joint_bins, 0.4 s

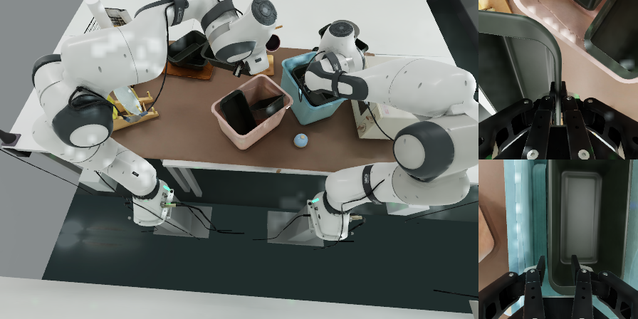R joints 14 -20 2 -143 -10 133 -3, 455 -293 173, 20 -5 -98, 44 -89 13, 38. L joints -31 -9 -25 -111 25 107 44, 411 43 313, 40 22 -89, -90 27 -34, 8. Camera -272 -10 951, 41 3 -91, 8 -100 1

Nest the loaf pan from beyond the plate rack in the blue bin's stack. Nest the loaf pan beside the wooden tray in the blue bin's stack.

121 110 125 137 132 93 141 110 122 153 122 152 138 134 142 1
